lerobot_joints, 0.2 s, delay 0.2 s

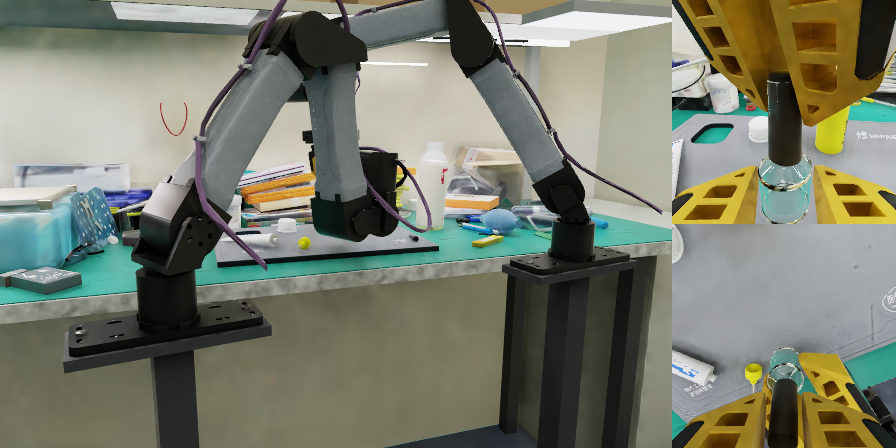R joints 43 123 115 -83 1 79, 302 -30 132, 0 -2 -100, -59 -80 1, 16. L joints -70 128 46 78 -68 -3, 285 -24 86, 100 -3 -3, -3 -100 -1, 27. Camera -582 382 238, 89 -42 -19, -43 -90 -1
{"right_j1.pos": 43.2, "right_j2.pos": 122.7, "right_j3.pos": 114.9, "right_j4.pos": -82.5, "right_j5.pos": 0.7, "right_j6.pos": 79.4, "right_grip.pos": 17, "left_j1.pos": -69.9, "left_j2.pos": 128.5, "left_j3.pos": 46.3, "left_j4.pos": 77.6, "left_j5.pos": -68.2, "left_j6.pos": -3.4, "left_grip.pos": 29}

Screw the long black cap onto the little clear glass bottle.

{"right_j1.pos": 43.4, "right_j2.pos": 122.6, "right_j3.pos": 115.2, "right_j4.pos": -82.6, "right_j5.pos": 0.4, "right_j6.pos": 77.9, "right_grip.pos": 1, "left_j1.pos": -69.9, "left_j2.pos": 128.5, "left_j3.pos": 46.3, "left_j4.pos": 77.9, "left_j5.pos": -68.5, "left_j6.pos": -3.3, "left_grip.pos": 24}
